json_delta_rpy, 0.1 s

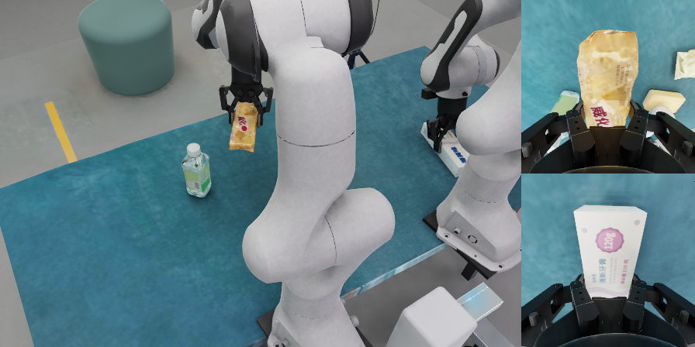R 201 -406 27, -33 10 -94, -27 -96 0, 54. L 476 102 158, -30 22 -93, -61 -79 1, 58. Camera -314 567 955, 57 -37 -74, -54 -84 0

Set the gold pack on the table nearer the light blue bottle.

{"right": {"position": {"x": 0.5, "y": 1.7, "z": 10.0}, "rotation": {"roll": 0.0, "pitch": -0.1, "yaw": -0.4}, "grip": 1.00}, "left": {"position": {"x": -14.0, "y": 1.6, "z": -5.0}, "rotation": {"roll": 0.1, "pitch": 0.0, "yaw": 1.1}, "grip": 0.22}}
